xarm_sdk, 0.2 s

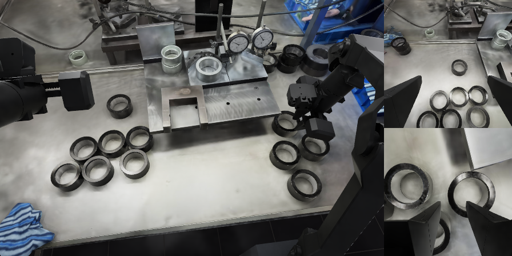R 350 -334 71, 2 26 -97, 98 -21 -4, 32. L 349 222 283, 76 -2 -65, -2 -100 1, 86. Camera 9 -8 632, 54 -5 -84, -11 -99 -1
right.set_servo_cartesian([350.1, -333.5, 71.3, -177.6, -14.8, 77.2])
right.set_gripper_position(321)
left.set_servo_cartesian([349.3, 222.5, 283.4, 179.1, -49.5, -0.4])
left.set_gripper_position(849)

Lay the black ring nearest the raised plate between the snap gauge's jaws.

right.set_servo_cartesian([350.2, -332.8, 67.2, -177.6, -14.8, 77.3])
right.set_gripper_position(330)
left.set_servo_cartesian([349.3, 222.5, 283.4, 179.1, -49.6, -0.4])
